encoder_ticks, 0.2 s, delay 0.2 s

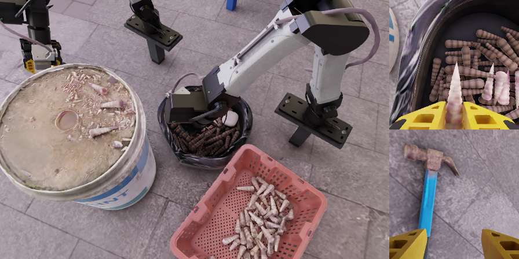R joints -31 101 55 -20 -19 -92, 357 -453 187, 50 9 -86, 80 -43 42, 47. L joints -44 109 56 -23 20 53, 222 18 142, -6 -41 -91, -99 17 -2, 14. Camera 512 262 845, -36 -28 -89, -59 81 -1
1701,3201,2677,1820,1834,1004,47,1542,3283,2687,1792,2274,2652,14

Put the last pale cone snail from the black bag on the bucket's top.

1701,3201,2677,1820,1834,1004,48,1503,3059,2778,1565,2151,2304,8
